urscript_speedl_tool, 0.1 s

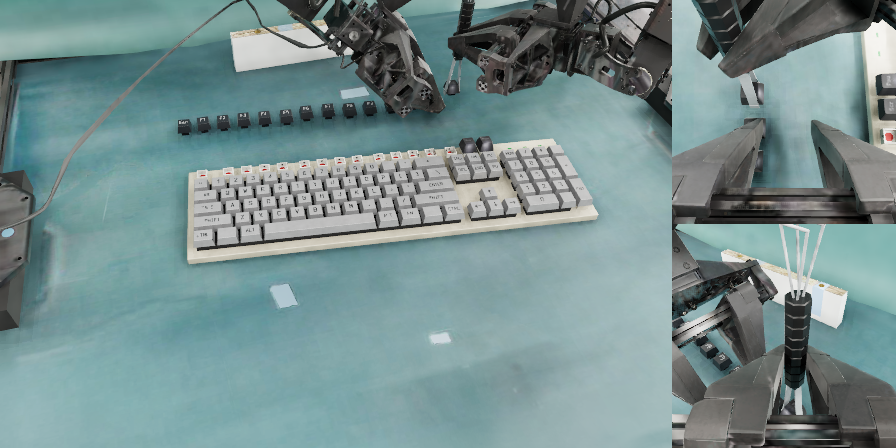R 153 383 656, -80 13 59, 60 1 80, 11. L 125 446 622, 73 68 12, 17 -1 -99, 31. Camera 487, 1 74 67, 100 -1 0

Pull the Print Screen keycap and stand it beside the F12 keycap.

speedl(in_tool([-0.012, -0.005, 0.003, 0.00, 0.00, 0.00]), a=5) # right
rq_move(255) # right
speedl(in_tool([0.002, -0.030, 0.012, 0.00, 0.00, 0.00]), a=5) # left
rq_move(123) # left
